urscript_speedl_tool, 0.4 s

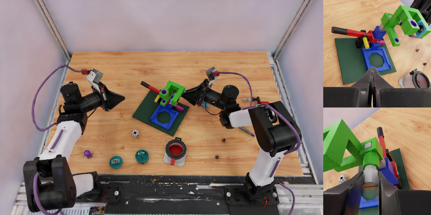R 83 795 553, -86 -1 52, 46 44 77, 23. L -171 739 498, 78 17 60, 61 -41 -68, 0. Camera 954, -2 86 52, 100 2 0

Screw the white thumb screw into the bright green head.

speedl(in_tool([-0.001, -0.002, -0.002, 0.00, 0.00, 0.00]), a=5) # right
rq_move(144) # right
speedl(in_tool([0.000, 0.000, 0.000, 0.00, 0.00, 0.00]), a=5) # left
rq_move(255) # left
